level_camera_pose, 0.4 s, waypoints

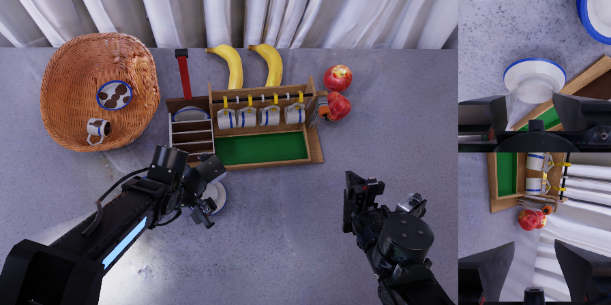R 238 612 201, -8 46 88, -13 -88 45, 48. L -46 747 223, 41 87 28, -58 1 82, 51. Camera 804, 1 92 40, 100 -1 0
R560653300492546588487412545048 L489687306541587528442501582051

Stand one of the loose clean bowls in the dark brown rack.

R530657294460527587482404521025 L490675308557582501434546559010
